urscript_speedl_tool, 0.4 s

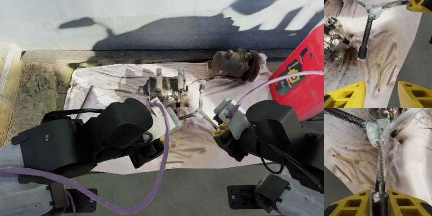R 153 511 154, -45 78 44, 70 0 71, 15. L -8 468 131, 57 76 31, 49 -1 -87, 35. Camera 710, 0 92 40, 100 0 0

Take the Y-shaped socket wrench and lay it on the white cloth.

speedl(in_tool([-0.008, 0.170, 0.004, -0.70, 0.01, 0.86]), a=5) # right
rq_move(255) # right
speedl(in_tool([-0.119, -0.007, 0.181, 0.03, 0.07, -0.03]), a=5) # left
rq_move(158) # left
